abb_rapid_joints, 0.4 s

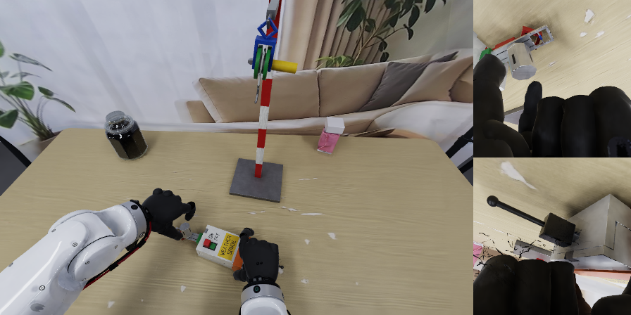R joints -107 -79 49 -100 -107 38 16, 354 -51 29, 35 31 -89, -91 33 -24, 80, tips -22 -88 213, -4 -197 208, -4 -128 129, 4 -129 100, 23 -132 101. L joints 89 -55 -68 -104 66 -13 -29, 416 142 77, -20 -33 -92, 96 -24 -12, 37, tips -21 136 197, -7 177 190, -21 139 96, -6 135 87, 10 128 81. Camera 161 -12 621, 68 1 -74, 0 -100 -1
T_ROB_R: MoveAbsJ [-106.6,-79.5,49.3,-99.9,-106.6,37.8,16.4], vmax, fine, tool0;
T_ROB_R: g_MoveTo 79.5;
T_ROB_R: Set_thumb [-22.3,-87.5,212.7];
T_ROB_R: Set_index [-4.4,-196.7,207.9];
T_ROB_R: Set_middle [-4.1,-128.2,128.6];
T_ROB_R: Set_ring [4.4,-128.6,100.2];
T_ROB_R: Set_little [23.4,-131.8,101.2];
T_ROB_L: MoveAbsJ [88.9,-54.6,-67.9,-104.5,66.0,-13.3,-28.8], vmax, fine, tool0;
T_ROB_L: g_MoveTo 37.1;
T_ROB_L: Set_thumb [-20.7,135.8,197.4];
T_ROB_L: Set_index [-7.2,177.5,190.4];
T_ROB_L: Set_middle [-20.7,138.6,96.1];
T_ROB_L: Set_ring [-5.9,135.0,86.9];
T_ROB_L: Set_little [10.5,127.7,80.7];

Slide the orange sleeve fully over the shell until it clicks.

T_ROB_R: MoveAbsJ [-106.7,-79.5,49.3,-99.8,-106.5,37.6,16.6], vmax, fine, tool0;
T_ROB_R: g_MoveTo 36.7;
T_ROB_L: MoveAbsJ [86.1,-56.0,-67.7,-98.6,62.5,-16.4,-30.0], vmax, fine, tool0;
T_ROB_L: g_MoveTo 30.6;
T_ROB_L: Set_thumb [-20.4,136.0,197.3];
T_ROB_L: Set_index [-7.1,177.2,190.3];
